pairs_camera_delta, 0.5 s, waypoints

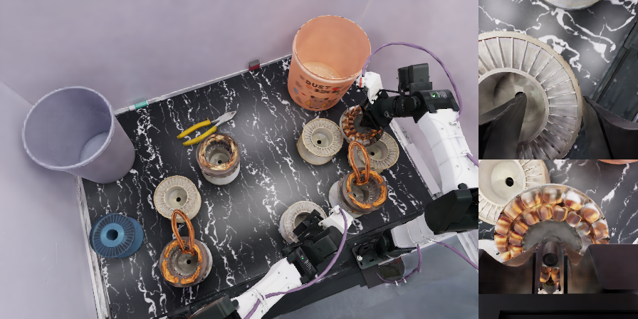R 379 -122 943, -46 -5 89, 61 -75 27, 16. L 233 220 941, 45 -25 86, 73 65 -20, 61. Camera 1045, 0 -31 -95

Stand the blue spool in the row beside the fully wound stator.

R: position x=+0 y=+0 z=+0 rotation rx=+0.0 ry=+0.0 rz=+0.1 grip=-16 | L: position x=-6 y=-16 z=-55 rotation rx=+5.4 ry=+4.7 rz=-2.3 grip=+1
